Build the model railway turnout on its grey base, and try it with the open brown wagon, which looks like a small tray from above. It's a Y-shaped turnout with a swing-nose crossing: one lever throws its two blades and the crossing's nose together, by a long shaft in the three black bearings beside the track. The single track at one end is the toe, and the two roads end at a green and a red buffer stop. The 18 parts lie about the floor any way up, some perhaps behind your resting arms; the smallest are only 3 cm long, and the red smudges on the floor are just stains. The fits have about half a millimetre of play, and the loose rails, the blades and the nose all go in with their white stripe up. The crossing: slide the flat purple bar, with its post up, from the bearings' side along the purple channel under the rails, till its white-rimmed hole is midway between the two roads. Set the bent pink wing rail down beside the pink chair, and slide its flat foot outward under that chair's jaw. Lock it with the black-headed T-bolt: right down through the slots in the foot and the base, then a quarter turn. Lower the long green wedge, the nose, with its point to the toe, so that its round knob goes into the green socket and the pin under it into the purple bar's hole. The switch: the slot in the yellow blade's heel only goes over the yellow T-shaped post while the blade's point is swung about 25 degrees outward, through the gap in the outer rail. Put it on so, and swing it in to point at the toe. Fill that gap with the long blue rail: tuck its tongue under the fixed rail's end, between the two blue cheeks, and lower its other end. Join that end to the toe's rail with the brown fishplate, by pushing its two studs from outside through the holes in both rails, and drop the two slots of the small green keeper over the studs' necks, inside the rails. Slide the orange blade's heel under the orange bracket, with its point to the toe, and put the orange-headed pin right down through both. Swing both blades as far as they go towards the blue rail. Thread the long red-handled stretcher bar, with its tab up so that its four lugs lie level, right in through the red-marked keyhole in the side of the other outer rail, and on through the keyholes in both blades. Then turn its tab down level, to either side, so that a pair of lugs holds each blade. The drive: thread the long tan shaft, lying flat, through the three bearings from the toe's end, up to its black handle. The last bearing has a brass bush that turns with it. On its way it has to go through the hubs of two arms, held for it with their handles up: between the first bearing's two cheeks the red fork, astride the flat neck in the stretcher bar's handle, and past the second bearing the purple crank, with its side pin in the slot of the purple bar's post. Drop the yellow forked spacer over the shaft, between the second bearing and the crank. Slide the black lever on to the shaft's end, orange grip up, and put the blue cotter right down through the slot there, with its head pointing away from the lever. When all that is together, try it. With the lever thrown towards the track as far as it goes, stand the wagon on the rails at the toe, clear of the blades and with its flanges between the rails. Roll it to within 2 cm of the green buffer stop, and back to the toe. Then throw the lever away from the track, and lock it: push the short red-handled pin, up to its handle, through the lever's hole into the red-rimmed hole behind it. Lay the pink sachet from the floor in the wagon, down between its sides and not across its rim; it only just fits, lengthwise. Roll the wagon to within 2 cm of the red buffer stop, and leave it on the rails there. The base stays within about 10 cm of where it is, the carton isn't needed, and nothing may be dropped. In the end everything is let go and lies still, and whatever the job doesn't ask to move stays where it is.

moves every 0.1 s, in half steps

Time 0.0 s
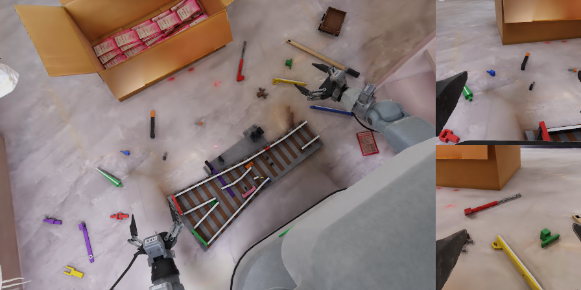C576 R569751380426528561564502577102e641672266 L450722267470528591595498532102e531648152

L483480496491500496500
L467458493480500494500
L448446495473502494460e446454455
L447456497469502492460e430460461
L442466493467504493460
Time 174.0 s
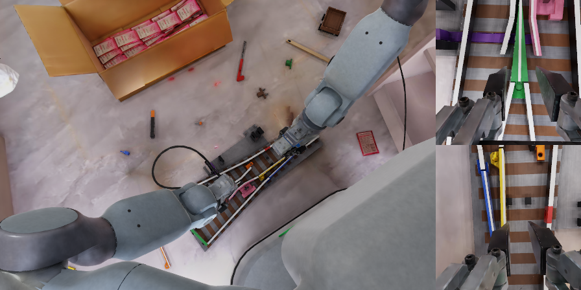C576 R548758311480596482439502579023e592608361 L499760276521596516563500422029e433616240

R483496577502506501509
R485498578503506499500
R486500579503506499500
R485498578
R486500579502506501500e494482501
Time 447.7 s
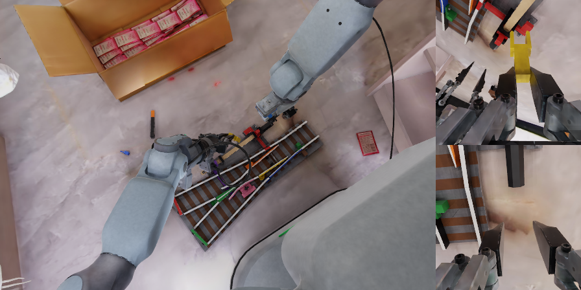C576 R551752343514599506443503582030e569593357 L508740321555572543418538543014e443642212

L490512465508530524490
L491512466508530524490
L486512467508528524490
L486508467508530524490
L485508469506528523490
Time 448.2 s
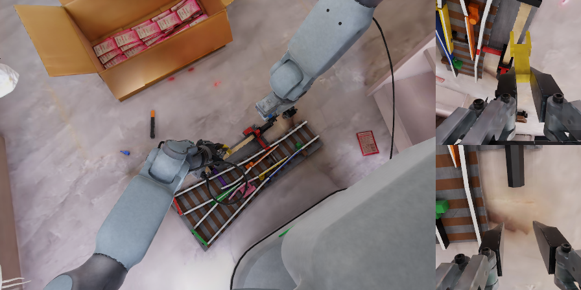C576 R551752343514599506443503582030e569593357 L503744312547581534426515566014e439637213

L488506475507524519490
L490504479506520513490
L494502487503510507490
L494500491503508507490
L492502490502510508490
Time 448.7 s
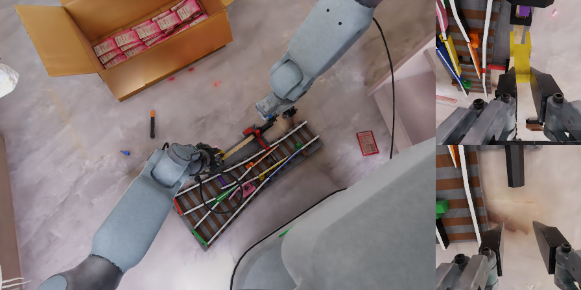C576 R551752343514599506443503582030e569593357 L501745308543585532434505575014e438634213

L493502488502510508490e487478513
L493502488503510509490e486474515
L490502486503512509490
L493502488503510507490
L499500494
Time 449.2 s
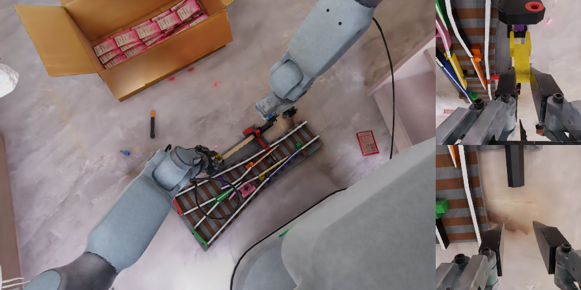C576 R551752343514599506443503582031e569593357 L498746306539587530441499581014e436630215

Le496492507
hold
hold
hold
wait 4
L500504500
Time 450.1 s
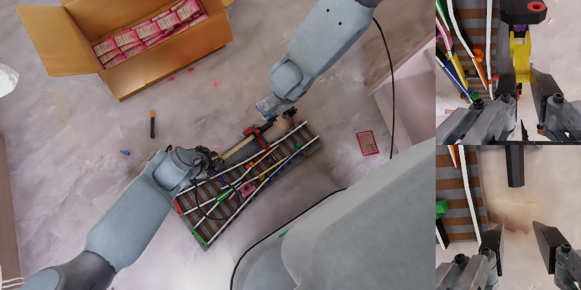C576 R551752343514599506443503582031e569593357 L499745306540587530441499581014e435629216

L498508499
L497514498
L492518497e496494517
L494514498e496492517
L493506500
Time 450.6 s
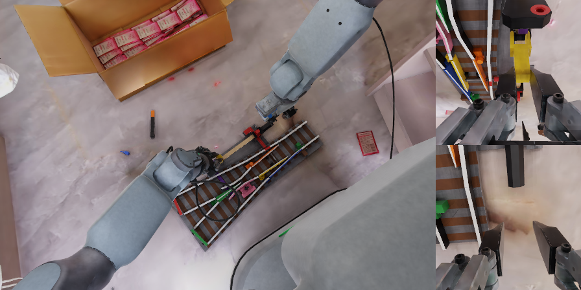C576 R551752343514599506443503582031e569593357 L499747305540586530441499581014e435628218

L493504500
L494506498
L494506498
L493506500
L496508499e496492517
L497508501e495490518
L496508499
L494506501
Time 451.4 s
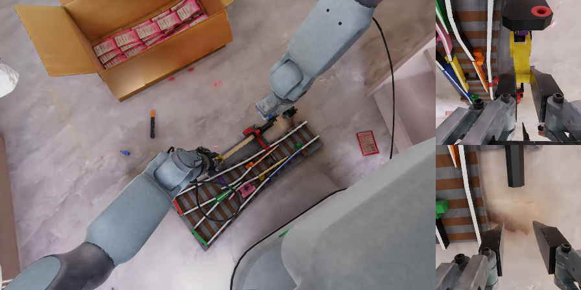C576 R551752343514599506443503582031e569593357 L499748305540587530441499581014e434627220

L493506500
L493506500
L493508500
L494508498e498492513
L494510498e497492515
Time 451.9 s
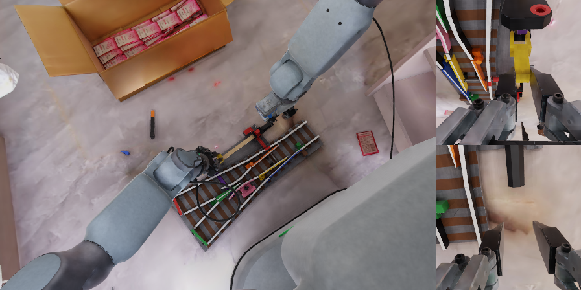C576 R551752343514599506443503582031e569593357 L500748306540586531441499581014e434627221

L492512497
L492512497
L491512496
L492512495
L492512495
L490512493
L490512493
L492512495
L492512495
L490512493
L490512493
L492512495
L492512495
L490512493
L491504496495498504490
L491496496495498504490
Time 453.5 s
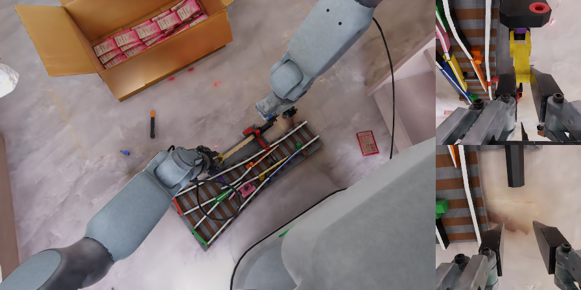C576 R551752343514599506443503582031e569593357 L499748306540587530441499581014e434626222

L492496495
L498498496
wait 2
L495500497
L493500496
L495500497
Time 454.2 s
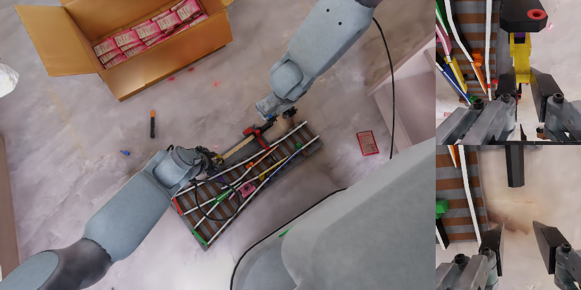C576 R551752343514599506443503582031e569593357 L498748305539587529441499580014e433625222

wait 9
L500502500
L502504501
L500506500501500498490
L500506500
L497508498
L498508499
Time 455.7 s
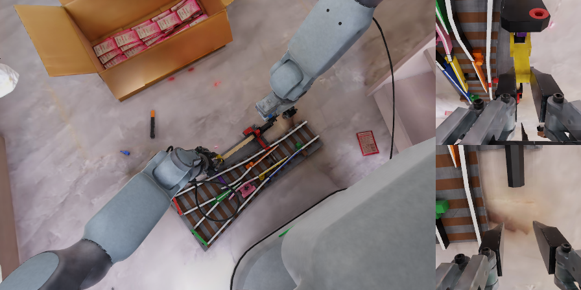C576 R551752343514599506443503582031e569593357 L499748305540587530441499581014e433625221

L497508501
L499506502
L497508501e500494512
L497508501e498494513
L496508502
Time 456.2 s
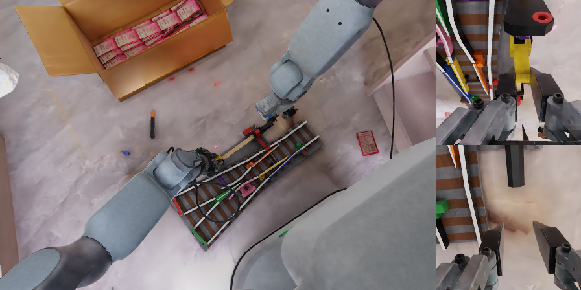C576 R551752343514599506443503582031e569593357 L499749305540587530441500581014e433625223

L497508505
L496506502
L497504501
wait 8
L501502503
L501504503
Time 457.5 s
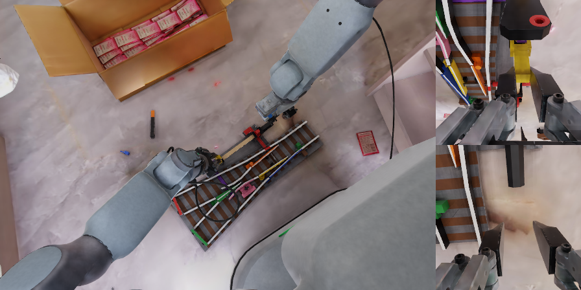C576 R551752343514599506443503582031e569593357 L498750305540587530441499581014e434625223

L499504502
L499504502
hold
L500502500
L500502500
L499504502
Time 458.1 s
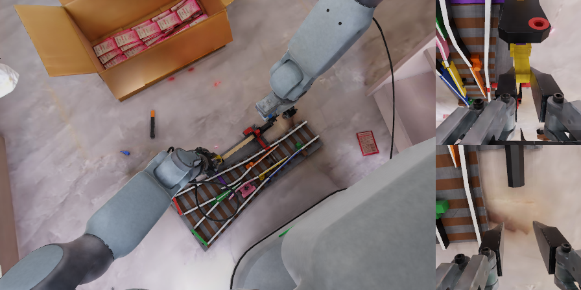C576 R551752343514599506443503582031e569593357 L498751306540587530441499580014e434626224

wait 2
L501502498
hold
L501502498
L501502498
L500504500
Le498494511
L499508502e500496512
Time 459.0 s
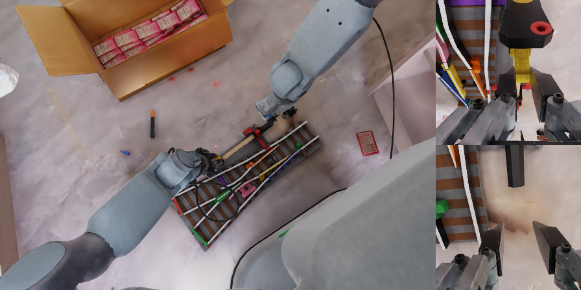C576 R551752343514599506443503582031e569593357 L498752306540587530441499580014e434626225

L500510500
L500514500
L500514500
L500516500
L500514500
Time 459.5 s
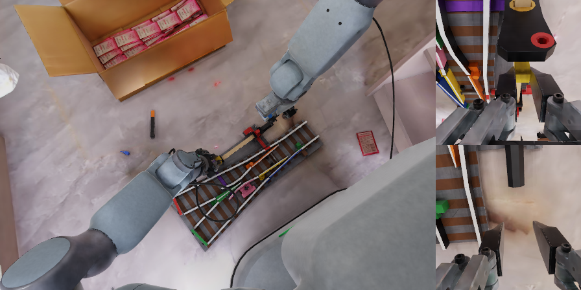C576 R551752343514599506443503582031e569593357 L498756306540587530441499580014e435627227

L500508500
hold
hold
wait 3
L500500500500500500514
L500500500500500500512
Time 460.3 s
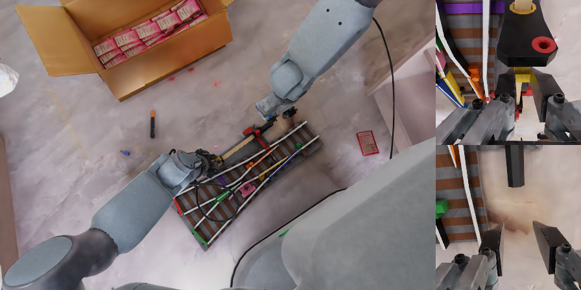C576 R551752343514599506443503582031e569593357 L498756306539587530441499580018e435628227

L500500500500500500510
hold
hold
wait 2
L497482498
L492462495
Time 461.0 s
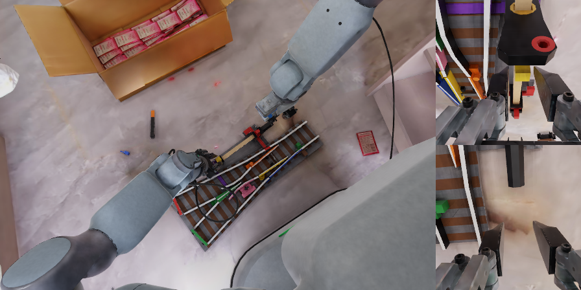C576 R551752343514599506443503582031e569593357 L498755305539587529441500580025e434627226

L492448495
L494446494
L501466498
L502486501
L504494501
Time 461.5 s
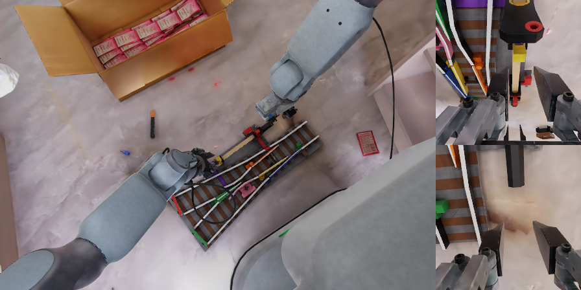C576 R551752343514599506443503582031e569593357 L496748304539587530441499580025e432622222

L504496501
L503496499
L502496501
L502496501
L502496501
L502496501
L502496501
L502496501
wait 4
L479488517498488499500
L458476535498476499500
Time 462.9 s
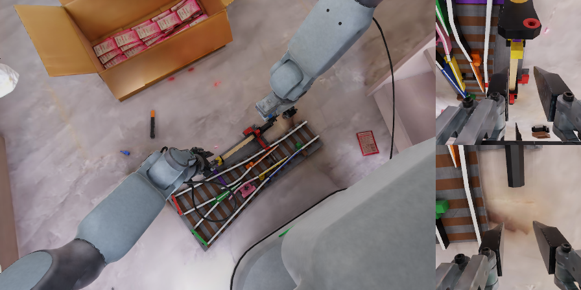C576 R551752343514599506443503582031e569593357 L494746306538587531436501577025e432622222

L458476539499478502500
L455490540499476502500
L448502543498472499500
L445508536497476501500
L444514535498476503500
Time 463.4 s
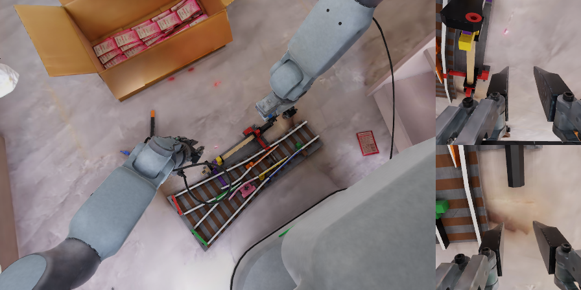C576 R551752343514599506443503582031e569593357 L482744316531588537421502561025e432622221

L439516539499472502500
L443516532497474501500
L439518532496474502500
L437520535498472503500
L440520530498474503500e509524504
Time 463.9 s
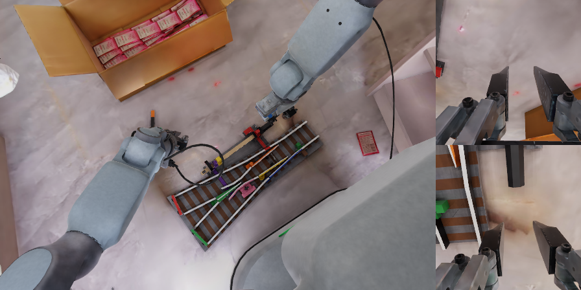C576 R551752343514599506443503582031e569593357 L468747324521589541409502541025e434625223

L439524525498474503500
L437526528499470502500
L439524525499474502500
L436526521498474503500
L432530520498472503500
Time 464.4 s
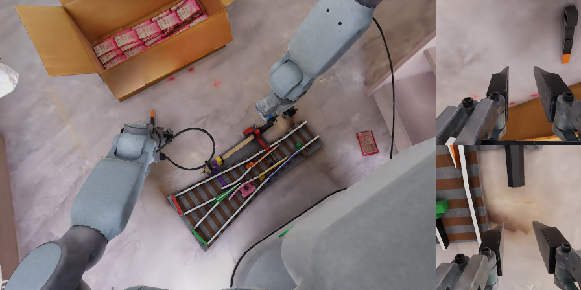C576 R551752343514599506443503582031e569593357 L454752331509589544402502518025e436631225

L439530517498474503500
L461520508499486502500
L472522506499490502500
L472528506499488502500
L473528504499488502500
